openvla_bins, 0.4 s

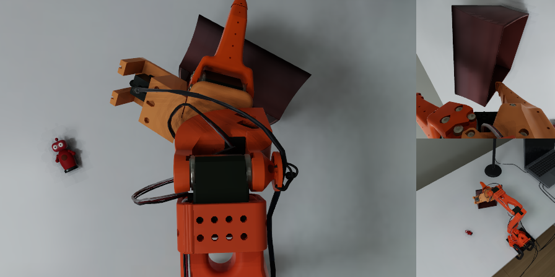R 3 -58 363, -4 -48 88, -30 84 45, 84. Camera 477, 3 -3 -100

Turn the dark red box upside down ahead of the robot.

127 126 131 81 116 155 185
